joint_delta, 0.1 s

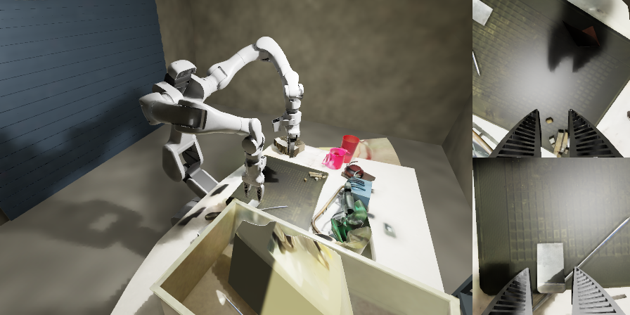R joints 40 -27 -121 -113 77 -57 19, 266 -41 69, 0 8 -100, 100 2 0, 60. L joints -70 48 149 -112 -13 -11 -63, 327 246 193, 8 5 -100, -54 84 0, 41. Base. Camera 657 -819 900, -44 70 -56, 84 53 0

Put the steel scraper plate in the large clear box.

R485510497510493507493501 L500500500500500500500501 B500500500
